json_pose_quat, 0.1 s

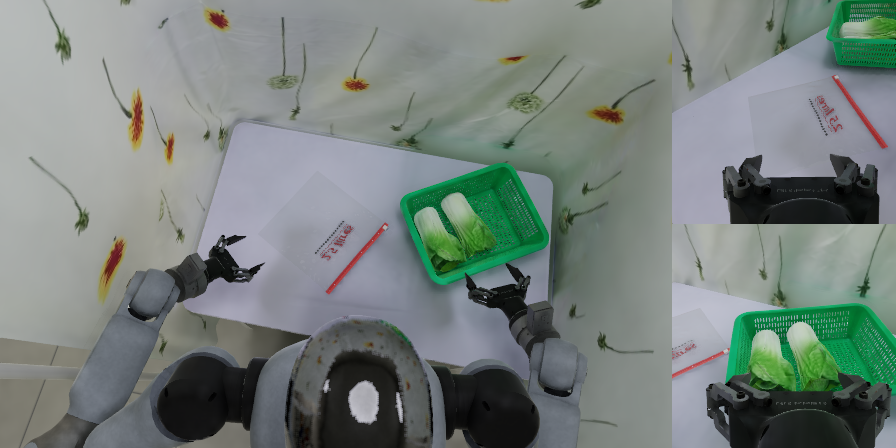R 298 -332 186, 78 23 -58, 27 -96 -1, 102. L 326 235 151, 53 -54 -65, -77 -64 -9, 82. Camera 19 24 1280, 32 1 -95, 4 -100 1
{"right": {"position": [0.298, -0.332, 0.186], "rotation": [0.069, -0.882, -0.120, -0.451], "gripper": 0.102}, "left": {"position": [0.326, 0.235, 0.151], "rotation": [0.138, 0.813, -0.404, 0.395], "gripper": 0.082}}

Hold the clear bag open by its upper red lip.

{"left": {"position": [0.333, 0.208, 0.137], "rotation": [0.160, 0.784, -0.471, 0.372], "gripper": 0.073}}
